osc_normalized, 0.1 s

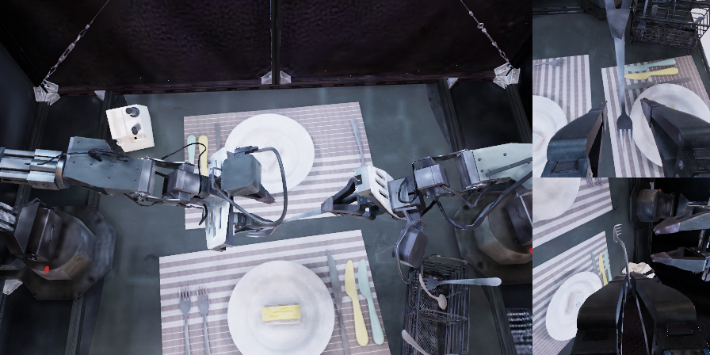R -20 -67 273, 0 83 -55, -1 55 83, 2. L -21 29 268, 0 -80 -60, -100 0 0, 33. Camera -275 29 933, 43 0 -90, -3 -100 -2

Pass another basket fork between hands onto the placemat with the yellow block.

[0.000, 0.001, 0.002, 0.000, 0.000, 0.000, 1.00, 0.000, -0.011, -0.001, 0.000, 0.000, 0.000, -0.24]
